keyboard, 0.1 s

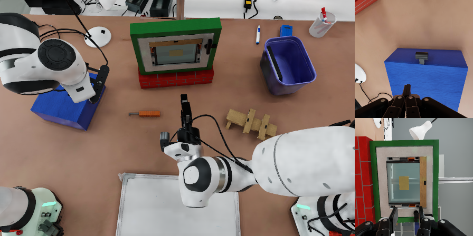R 28 694 354, -10 0 100, 0 -100 0, 38. L -344 699 422, -26 91 33, -30 25 -92, 0. Camera 927, 1 93 38, 100 -1 0

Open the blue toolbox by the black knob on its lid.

L> a1 f2 s1 k2 l1 x1
